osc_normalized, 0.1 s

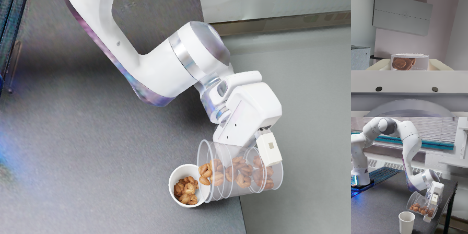R 689 -284 169, 23 -97 6, 15 10 98, 68. Camera 540 -390 580, 4 45 -89, 100 -8 0

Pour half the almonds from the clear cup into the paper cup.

[0.000, 0.000, 0.000, 0.000, 0.000, 0.000, -0.63]
